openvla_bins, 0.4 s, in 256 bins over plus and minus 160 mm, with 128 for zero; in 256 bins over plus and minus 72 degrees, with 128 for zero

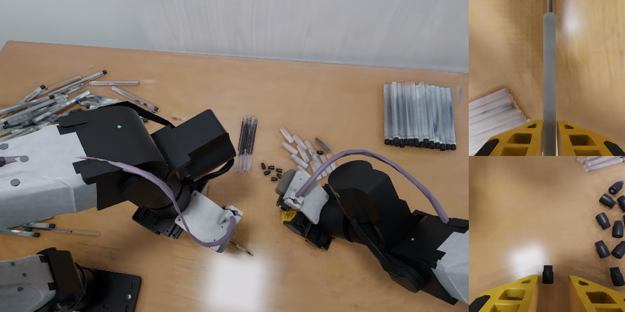R 106 99 540, -55 0 84, 49 -82 31, 19. L -83 94 487, 8 41 91, -49 81 -32, 8. Camera 554, -8 -40 -91

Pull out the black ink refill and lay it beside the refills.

126 124 118 128 128 128 54 126 130 133 125 133 127 0
